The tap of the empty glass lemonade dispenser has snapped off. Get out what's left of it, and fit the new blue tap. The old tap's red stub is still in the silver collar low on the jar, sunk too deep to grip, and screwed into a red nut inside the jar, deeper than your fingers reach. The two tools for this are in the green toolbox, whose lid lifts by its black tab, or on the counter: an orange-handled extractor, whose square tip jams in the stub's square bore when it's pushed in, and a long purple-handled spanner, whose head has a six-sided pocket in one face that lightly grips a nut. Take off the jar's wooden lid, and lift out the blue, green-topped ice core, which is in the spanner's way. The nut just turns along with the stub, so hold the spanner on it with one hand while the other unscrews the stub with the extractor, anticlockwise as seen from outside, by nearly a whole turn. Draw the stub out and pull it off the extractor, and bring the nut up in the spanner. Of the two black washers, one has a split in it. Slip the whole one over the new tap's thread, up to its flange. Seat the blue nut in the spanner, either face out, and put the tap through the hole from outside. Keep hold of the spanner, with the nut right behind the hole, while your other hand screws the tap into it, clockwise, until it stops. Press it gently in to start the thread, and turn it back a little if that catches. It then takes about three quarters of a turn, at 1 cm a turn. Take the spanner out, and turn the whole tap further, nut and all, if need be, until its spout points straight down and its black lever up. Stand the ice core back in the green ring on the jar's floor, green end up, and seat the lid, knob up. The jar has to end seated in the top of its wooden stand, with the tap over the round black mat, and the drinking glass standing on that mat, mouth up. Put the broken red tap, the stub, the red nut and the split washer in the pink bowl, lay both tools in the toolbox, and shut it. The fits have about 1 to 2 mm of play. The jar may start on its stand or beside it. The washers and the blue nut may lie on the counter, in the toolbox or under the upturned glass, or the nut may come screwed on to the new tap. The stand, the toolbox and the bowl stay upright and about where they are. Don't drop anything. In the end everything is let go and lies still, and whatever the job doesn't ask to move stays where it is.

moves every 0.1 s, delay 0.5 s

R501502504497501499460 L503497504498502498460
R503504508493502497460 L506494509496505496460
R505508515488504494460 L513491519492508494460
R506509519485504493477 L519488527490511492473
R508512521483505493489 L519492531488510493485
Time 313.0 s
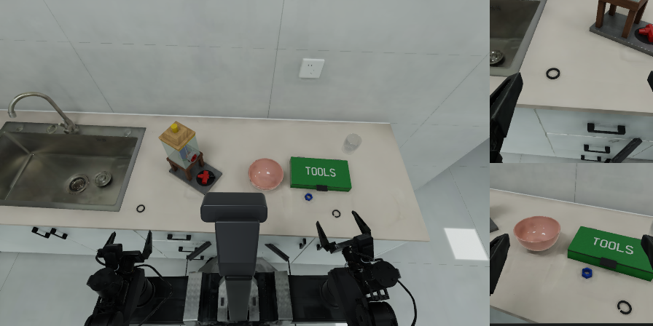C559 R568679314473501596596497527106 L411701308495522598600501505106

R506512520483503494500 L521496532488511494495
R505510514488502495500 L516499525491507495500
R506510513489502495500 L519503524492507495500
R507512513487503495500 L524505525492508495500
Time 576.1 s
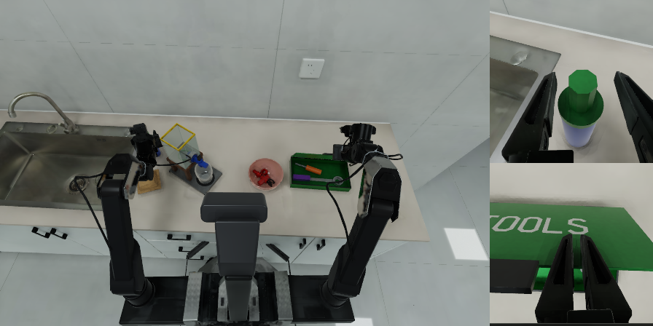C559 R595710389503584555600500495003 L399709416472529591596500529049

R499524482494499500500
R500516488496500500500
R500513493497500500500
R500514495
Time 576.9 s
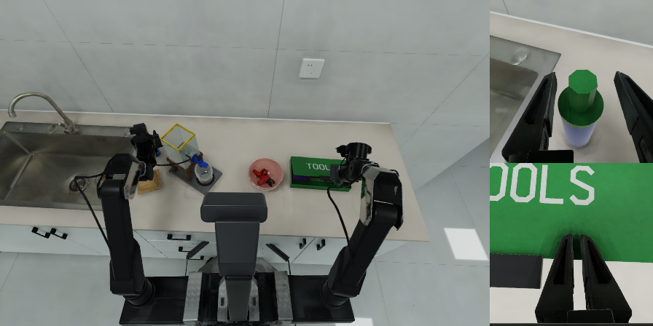C559 R594723374501590544600500496003 L399709416472529591596500529049

R499509497
R499509497
R499509497498499500500
R499506498
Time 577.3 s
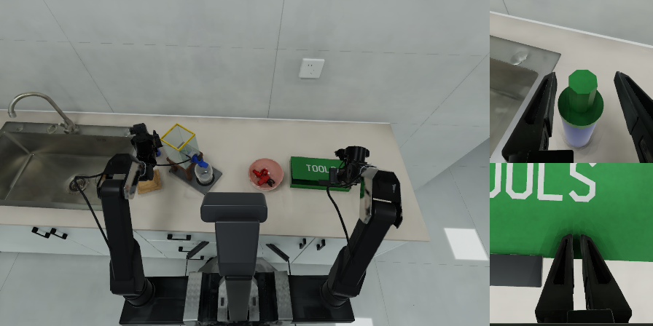C559 R594728372502591542600500496003 L399709416472529591596500529049

R499503500
hold
hold
L500500501500501500460
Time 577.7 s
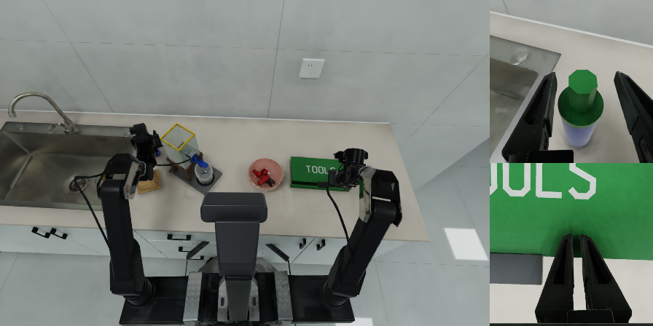C559 R594731371502591541600500496003 L399709416472529591596500529049

L500500500500501500460
L499500500500500500464
L500501500500500500481
L500501500500500500481
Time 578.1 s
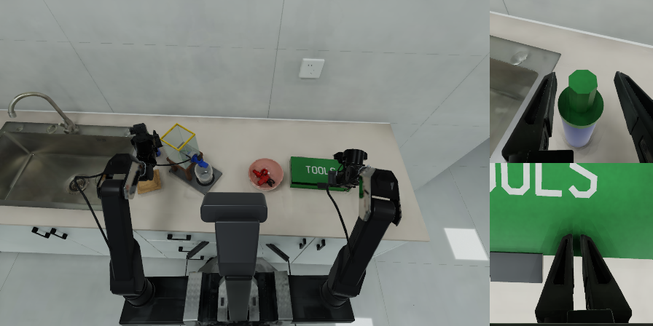C559 R594732370501592540600500496003 L399709416472529591596500529049

L500501500500500500481
L500494500
L500486500
L500473500
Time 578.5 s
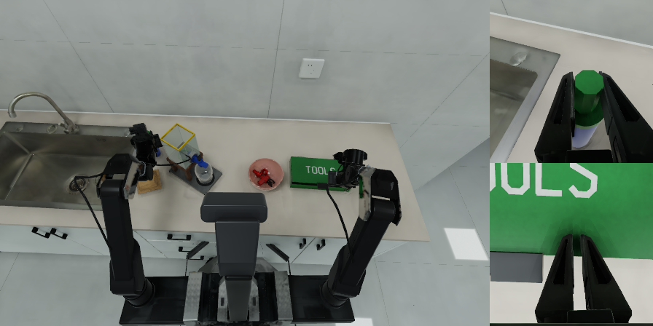C559 R594732370501592540600500496003 L399708416472529592596500529020

L499462501
L499466502504500501490
L499478502504500501490
L500493501
L500496501
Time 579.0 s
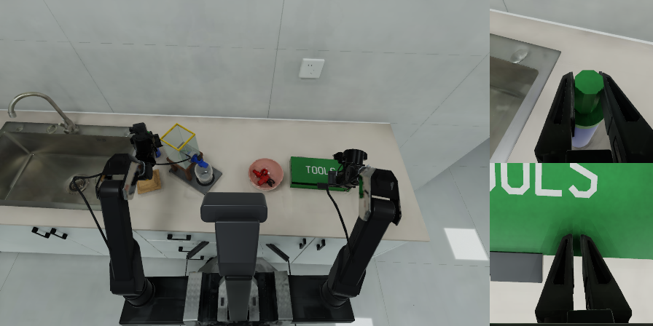C559 R594732370501592540600500496003 L399708415472533590596502529020

L500495502
L500495502
L500495502
L500496501
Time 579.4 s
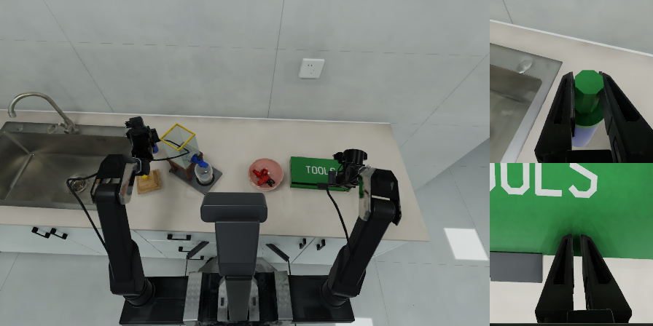C559 R594732370501592540600500496003 L399700415472531591596502529020

L500497500
hold
hold
hold
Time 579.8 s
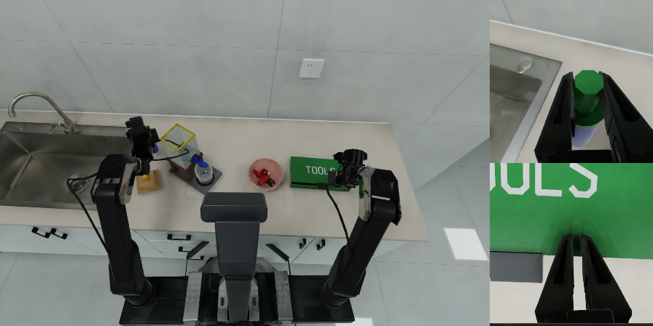C559 R594732370501592540600500496003 L399700416472530591596502529020

R500503499
R500506499499500500500
R500507499
R500508499
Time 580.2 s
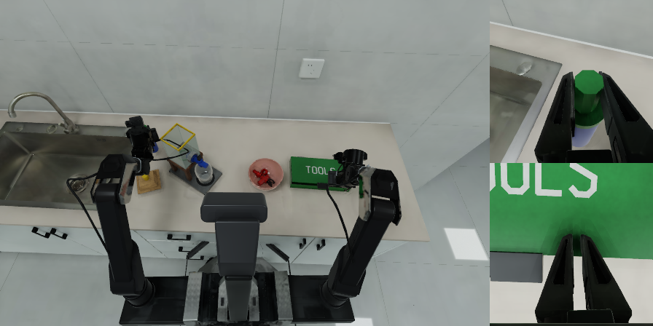C559 R594732370501592540600500496003 L399699416472530591596501529020

R499508499499500500500
R499507499
R499507499498500501500
R499508499
R499507499
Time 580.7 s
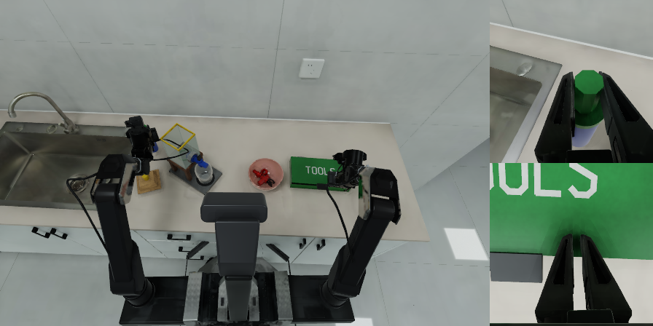C559 R594734370501592539600500496003 L399699416472529591596501529020

R500500500500500500500
R500500500
hold
hold
